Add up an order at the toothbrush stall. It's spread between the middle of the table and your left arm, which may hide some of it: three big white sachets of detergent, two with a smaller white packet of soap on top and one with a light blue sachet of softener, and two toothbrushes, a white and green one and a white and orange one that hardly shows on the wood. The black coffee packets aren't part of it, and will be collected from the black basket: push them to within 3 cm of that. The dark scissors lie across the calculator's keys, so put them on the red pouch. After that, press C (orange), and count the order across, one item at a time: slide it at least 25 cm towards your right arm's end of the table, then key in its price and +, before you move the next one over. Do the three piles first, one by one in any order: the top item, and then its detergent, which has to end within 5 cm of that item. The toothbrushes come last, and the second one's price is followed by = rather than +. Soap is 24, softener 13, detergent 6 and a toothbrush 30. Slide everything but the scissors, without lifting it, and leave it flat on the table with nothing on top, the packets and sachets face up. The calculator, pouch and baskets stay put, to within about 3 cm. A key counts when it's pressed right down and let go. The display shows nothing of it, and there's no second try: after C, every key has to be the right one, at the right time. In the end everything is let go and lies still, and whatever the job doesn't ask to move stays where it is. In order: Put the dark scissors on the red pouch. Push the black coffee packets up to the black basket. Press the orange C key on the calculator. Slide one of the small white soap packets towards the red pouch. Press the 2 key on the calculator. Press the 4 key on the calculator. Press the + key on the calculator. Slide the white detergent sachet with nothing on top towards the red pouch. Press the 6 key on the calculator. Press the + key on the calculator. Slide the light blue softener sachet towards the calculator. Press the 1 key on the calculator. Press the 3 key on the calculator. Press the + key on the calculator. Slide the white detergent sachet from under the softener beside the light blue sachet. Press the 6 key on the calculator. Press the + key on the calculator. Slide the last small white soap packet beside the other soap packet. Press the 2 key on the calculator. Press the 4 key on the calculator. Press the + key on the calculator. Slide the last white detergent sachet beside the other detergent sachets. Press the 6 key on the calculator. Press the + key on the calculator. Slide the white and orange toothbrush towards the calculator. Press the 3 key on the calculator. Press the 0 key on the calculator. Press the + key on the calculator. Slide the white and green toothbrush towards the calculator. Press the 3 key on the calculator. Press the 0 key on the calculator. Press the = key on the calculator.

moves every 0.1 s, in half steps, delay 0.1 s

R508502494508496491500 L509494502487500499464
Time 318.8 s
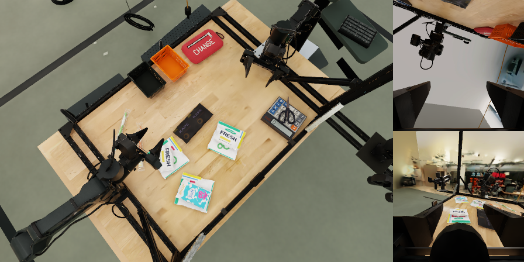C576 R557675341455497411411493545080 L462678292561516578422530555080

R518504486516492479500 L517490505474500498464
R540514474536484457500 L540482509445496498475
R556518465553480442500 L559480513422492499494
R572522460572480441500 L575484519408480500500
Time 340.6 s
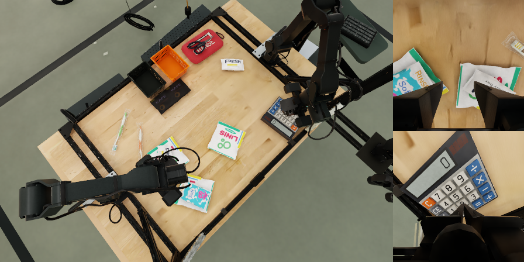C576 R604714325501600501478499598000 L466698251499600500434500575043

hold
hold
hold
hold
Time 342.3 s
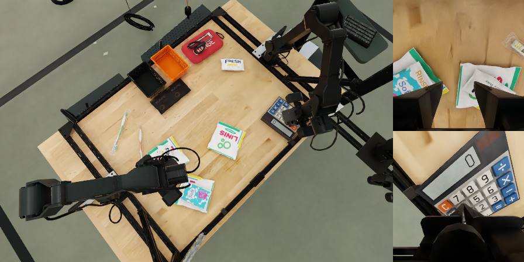C576 R606716315500600501479499598000 L466698251499600500434500575043

R499476501
R489480530
R479492562
R469508588
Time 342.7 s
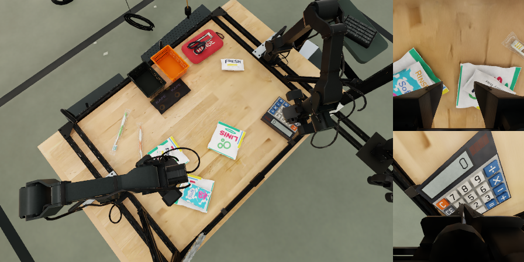C576 R604713319500600502479498598000 L466698251499600500434500575043

R468510595
R471514582
R478514566
R487516535
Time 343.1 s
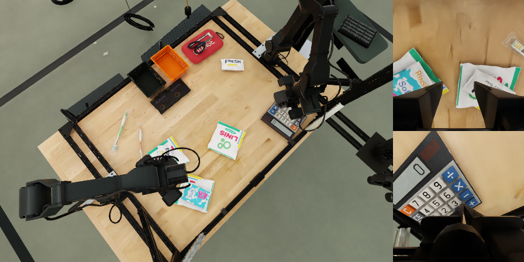C576 R598716337500600502479498598000 L466698251499600500434500575043

R496520513
R500514500
R501510501
R500506503
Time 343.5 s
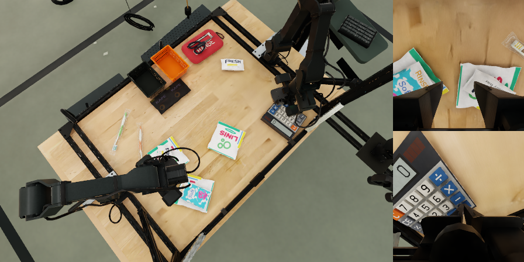C576 R597718338500600501479499598000 L466698251499600500434500575043

R500506503
R499504504
R499504504
R500504503
R500504503
R500504503
R500504503
R500504503
R500490503
R500476503
R496460499500494500500
R493450493497490503500
R463440466495478506500
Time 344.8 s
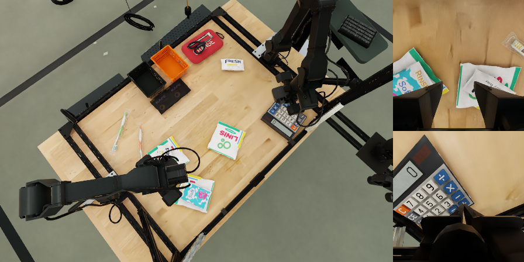C576 R597713338500600501477499597000 L466698251499600500434500575043

R436432442493466507500
R410456421493462507500
R403484414495464506500
R395498407495468506540
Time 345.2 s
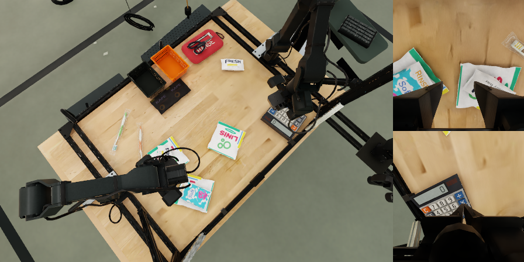C576 R584703326496600496457502590000 L466698251499600500434500575043

R397496409493468507540
R395496407495466509540
R397496409495466509540
R398496407493466507536
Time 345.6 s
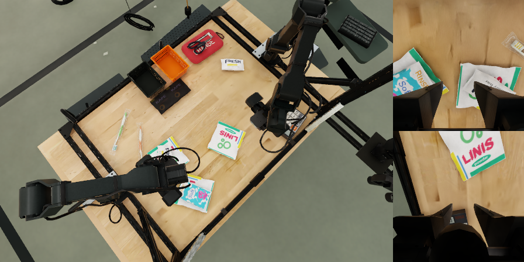C576 R563703307493599491437503578049 L466698251499600500434500575043

R397496409495466506522
R397496409496466507508
R399496408493466507500
R400510411491468510500
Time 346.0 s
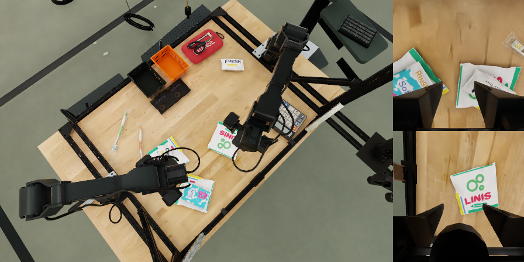C576 R542702289491599485421502561078 L466698251499600500434500575043

R404522412488466510500
R430528437488474510500
R456528460488482508500
R481518480493492505500
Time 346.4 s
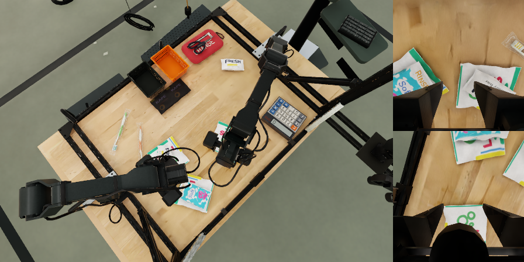C576 R526707274489596476410500544078 L466698251499600500434500575043

R494508495
hold
hold
hold
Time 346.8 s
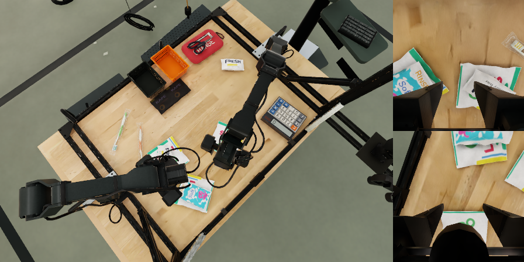C576 R525709273489596474409501542078 L466698251499600500434500575043

hold
R499516501504500498500
R500532503506500497500
R500548506507500495500
R499554507507500495500
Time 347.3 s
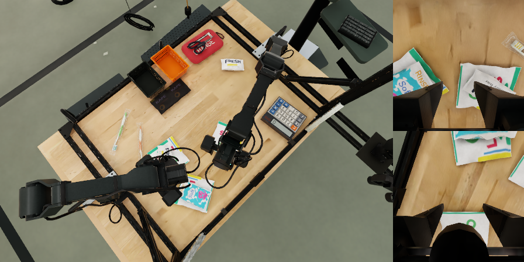C576 R525713273490597476409501542078 L466698251499600500434500575043

R503542511510500495500
R508528518511500494500
R511512526514500494500
R513506533514500494500
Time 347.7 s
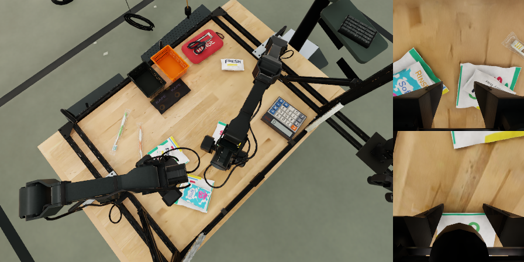C576 R526720277494598484409501542078 L466698251499600500434500575043

R522504553522500490500
R530504571529500486500
R537504585524502489500
R538502589513502495500
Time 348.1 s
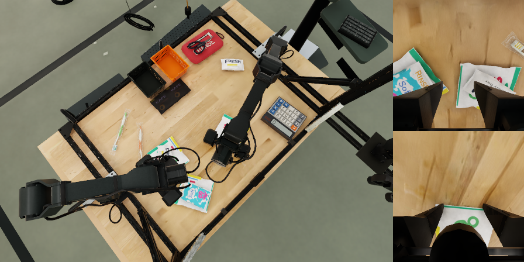C576 R531720288500600498410501543078 L466698251499600500434500575043

R537504587504502498500
R537504587501504499500
R535506589
R538506589500506500500
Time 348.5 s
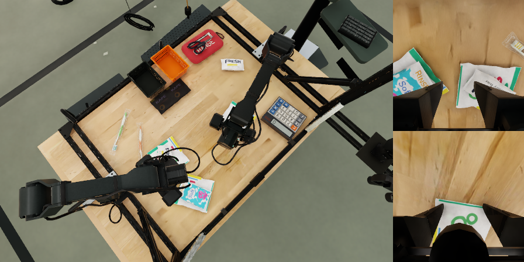C576 R538720305501600501410501544078 L466698251499600500434500575043

R540504590500506500500
R540506590501508499500
R541506589501508499500
R541506589501510499500
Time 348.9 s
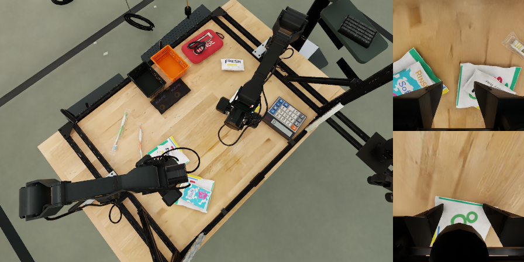C576 R546720324500600500413500549078 L466698251499600500434500575043

R542506590501510499500
R544504589501510499500
R545506590501512499500
R547506588501512499500
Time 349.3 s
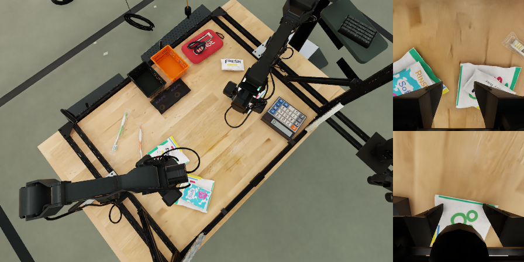C576 R553720339500600500416500554078 L466698251499600500434500575043

R537506569501510499500
R528504550503508500500
R506488514
R490470488501504499500
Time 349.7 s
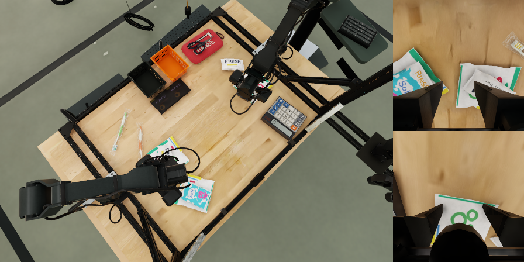C576 R559720351501600500420500561078 L466698251499600500434500575043

R493432464500524500460
R506406454500546500460
R555434445500556500460
R595476440500552500460
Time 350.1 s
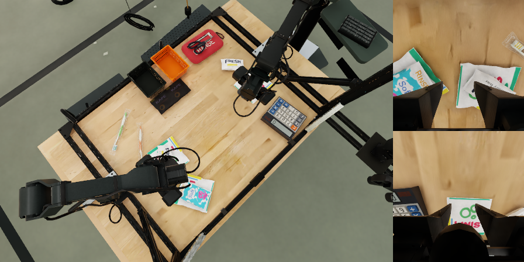C576 R560707344501600501434500575041 L466698251499600500434500575043

R617498436500550500466
R617498436500550500482
R615510439499548499500
R609524443499546499500
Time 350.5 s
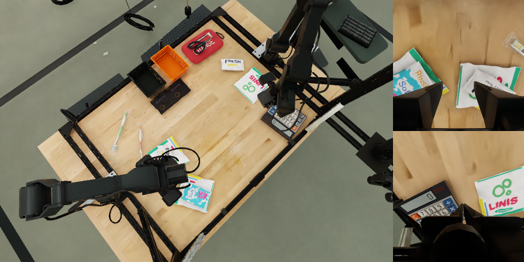C576 R582706332500600501463499593000 L466698251499600500434500575043

R573538461500528500500
R539544478500510500500
R512528492
R504510498
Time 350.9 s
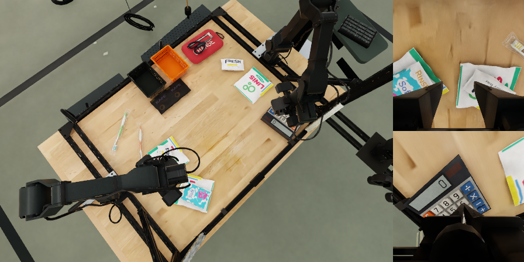C576 R595713325501600501479499598000 L466698251499600500434500575043

hold
hold
hold
hold
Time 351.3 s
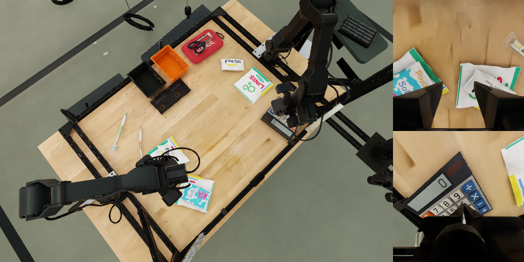C576 R595713325501600501479499598000 L466698251499600500434500575043

R500512500 L509504490501494499515
R500524500 L522506479504490498515
R500522500 L546512453511478497510
R500512500 L566518433515470495500
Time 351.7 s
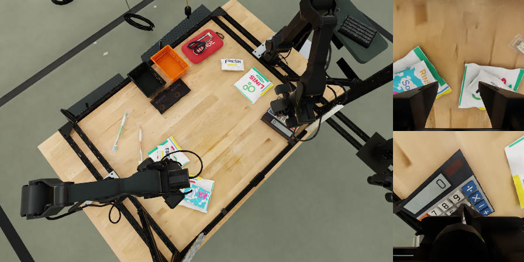C576 R595716325501600501479499598000 L469699248500600502430498572057

R500490500 L580524416520462493500
R499474501 L584526414521460492500
R506482532 L580530416520462493500
R512498565 L576534423518464492500
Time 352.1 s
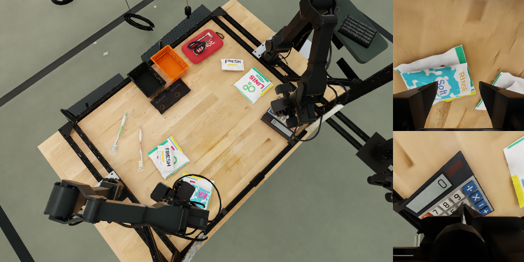C576 R595714326501600501479499598000 L484704232502599516414493551058

R515514570 L553528445513476495500
R511516562 L534520466508484497500
R507518534 L514510488504492498500
R502520510 L506504497
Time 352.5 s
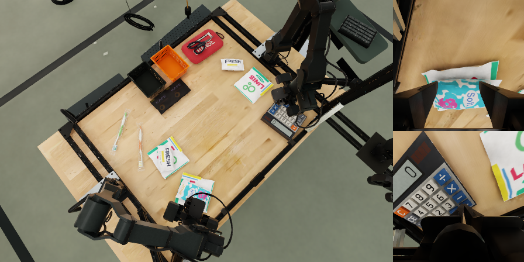C576 R598716339501600502479499598000 L494709222502597525407492536058

R500514497
R499510501
R499490501
R499476501
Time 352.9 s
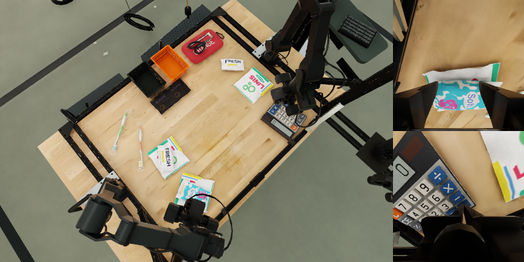C576 R598718339501600501479500598000 L494709222502597525407492535058

R499480501
R500492500
hold
hold
